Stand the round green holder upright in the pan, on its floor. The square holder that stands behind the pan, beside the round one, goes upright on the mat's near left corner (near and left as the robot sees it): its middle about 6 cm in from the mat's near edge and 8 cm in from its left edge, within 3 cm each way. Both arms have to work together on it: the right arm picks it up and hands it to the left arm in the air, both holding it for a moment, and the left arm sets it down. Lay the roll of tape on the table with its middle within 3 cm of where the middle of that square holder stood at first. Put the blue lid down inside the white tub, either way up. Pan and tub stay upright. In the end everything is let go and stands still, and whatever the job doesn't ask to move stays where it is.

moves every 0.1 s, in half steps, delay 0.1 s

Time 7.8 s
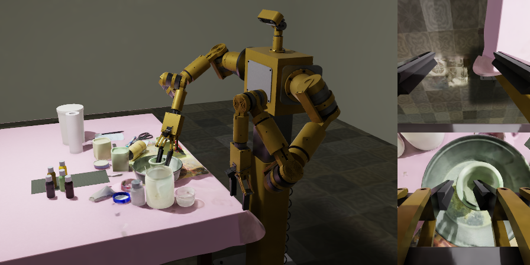C520 R460695687475589461414498550034e474639785 L536690584501600502467499594091e573643557

R489448530495494502540
R471454539493488502540
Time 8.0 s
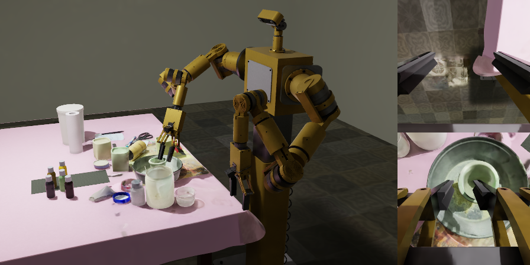C520 R461689690476588459412499548047e471637788 L536690584501600502467499594091e573643557

R451474542493488502540
R444490537493488502524
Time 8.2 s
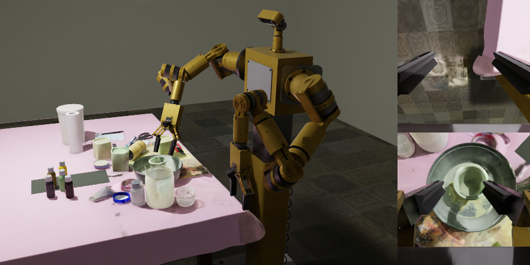C520 R458686693478587456410499544072e468637792 L536690584501600502467499594091e573643557

R427498550491484501512
R411498557489478502500
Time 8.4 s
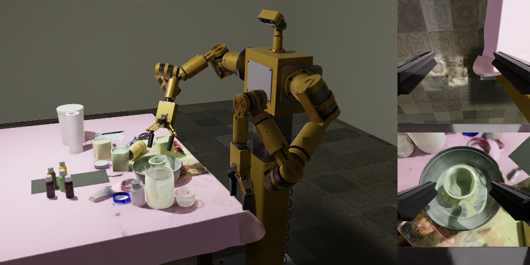C520 R451684698482585450406500535089e464638803 L536690584501600502467499594091e573643557

R405502563490480503500
R412504562491482501500
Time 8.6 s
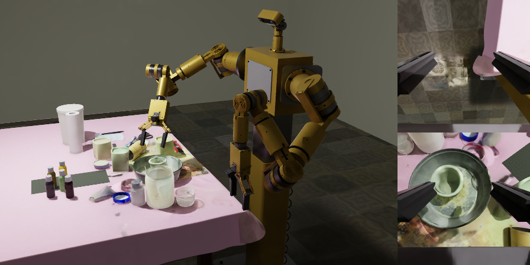C520 R444683702485583446404500528089e461638811 L536690584501600502467499594091e573643557

R425504554492486499500
R434506548492488499500
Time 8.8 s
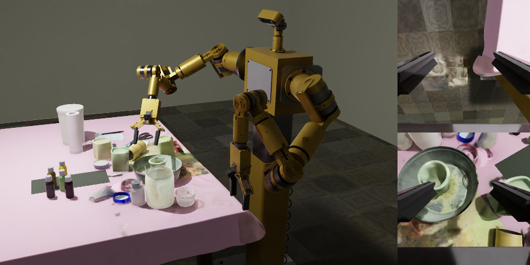C520 R435683707489581442402500520089e460638820 L536690584501600502467499594091e573643557

R424506551489482500500
R411510559489478500500
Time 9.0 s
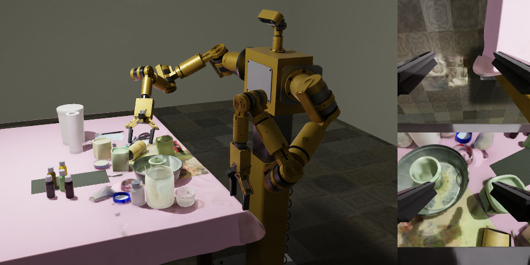C520 R427683713494577437400500509089e459638827 L536690584501600502467499594091e573643557

R407512562489480500500
R408510560487480500500
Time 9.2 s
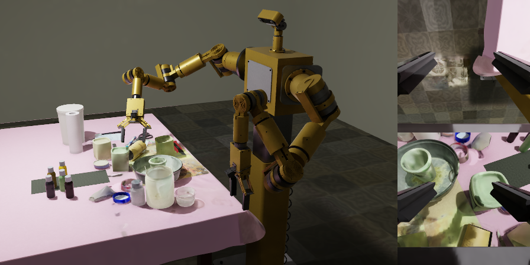C520 R417685719500574433400499500089e458637830 L536690584501600502467499594091e573643557

R428508546490484498500
R449502530492490497500
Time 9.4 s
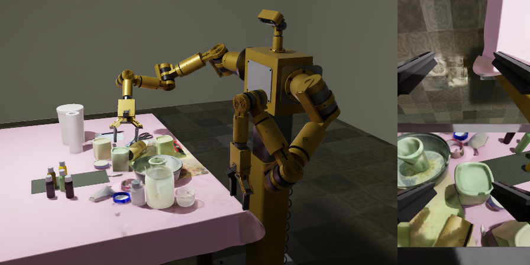C520 R410686724504572431400499494089e458635829 L536690584501600502467499594091e573643557

R475498510496496499500
R492494497
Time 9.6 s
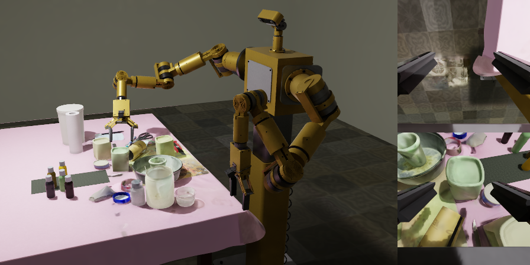C520 R406687727506571430400500491089e456632827 L536690584501600502467499594091e573643557

hold
hold
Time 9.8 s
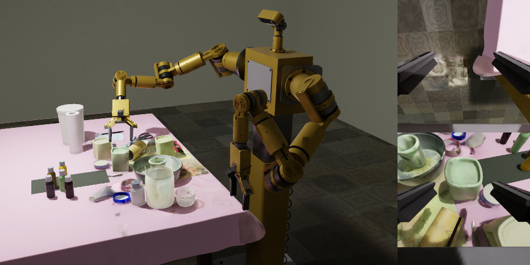C520 R406686727506571430400499491089e456632827 L536690584501600502467499594091e573643557

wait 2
R501514485498496499500
R504530472
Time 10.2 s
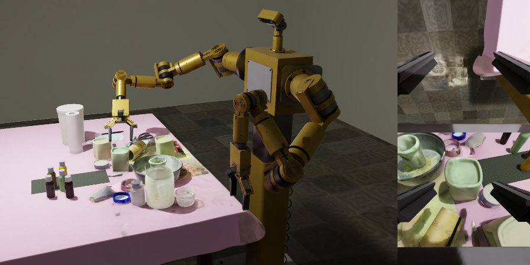C520 R406687726507570429401499489089e456632825 L536690584501600502467499594091e573643557

R506528466501498498500
R506524472e501496467
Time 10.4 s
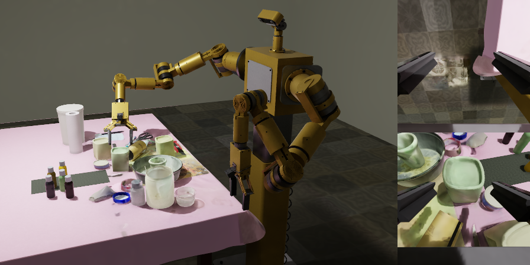C520 R406690723508570429401500489089e456632823 L536690584501600502467499594091e573643557

R504516476
R505516481
